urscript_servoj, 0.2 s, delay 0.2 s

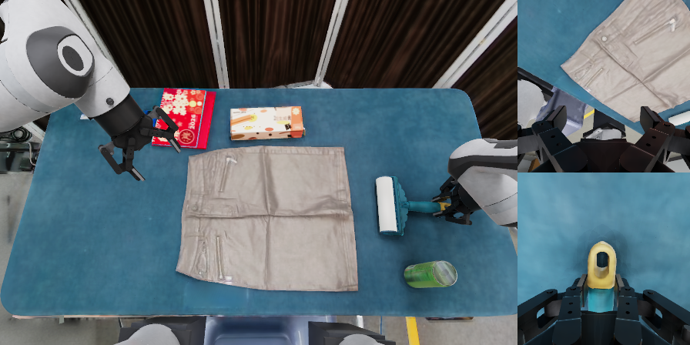R joints -29 19 -4 -138 20 150 -6, 399 -492 36, 0 18 -98, -100 0 0, 29. L joints -11 -7 18 -130 -18 98 -79, 396 221 275, -36 -38 -85, 72 -69 0, 85. Camera 153 6 858, 37 1 -93, 4 -100 1
servoj([-0.5009, 0.3392, -0.0686, -2.4005, 0.3562, 2.6107, -0.1052]) # right
rq_move(167) # right
servoj([-0.1836, -0.1156, 0.3065, -2.2660, -0.3114, 1.7120, -1.3713]) # left
rq_move(1) # left

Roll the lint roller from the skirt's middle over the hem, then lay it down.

servoj([-0.5234, 0.3824, -0.0518, -2.3696, 0.3712, 2.6062, -0.1426]) # right
rq_move(254) # right
rq_move(0) # left
